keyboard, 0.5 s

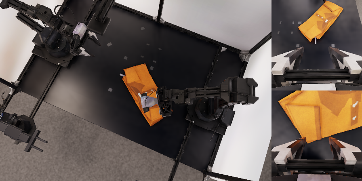R 140 1209 240, 1 100 0, -15 0 99, 55. L -201 1031 478, 70 65 -31, -39 -1 -92, 60. Camera 1281, 0 97 25, 100 0 0

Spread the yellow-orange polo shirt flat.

R> f10 w1 q1
